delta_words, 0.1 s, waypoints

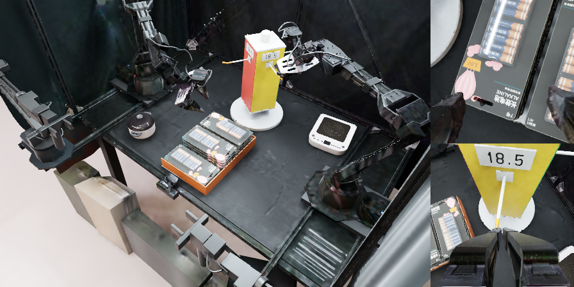R 237 665 957, -29 79 54, 90 2 44, 0. L -43 770 929, 64 77 -1, -29 23 -93, 55. Camera 963, 0 73 69, 100 0 0

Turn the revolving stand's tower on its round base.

R left 19 down 10 near 8 ccw 2 tipright 2 L right 5 down 12 near 28 tipaway 1 cw 3 tipleft 10
